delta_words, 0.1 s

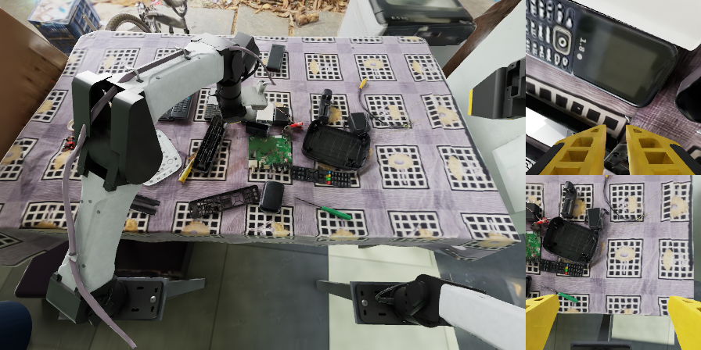R 356 233 216, 1 89 46, 100 0 -2, 94. L -89 511 436, -8 96 26, 27 27 -92, 16. Camera 542, 0 91 42, 100 0 0

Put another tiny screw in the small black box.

R right 0 tipaway 0 open 1 L right 1 down 21 near 7 tipnear 2 tipleft 1 close 1
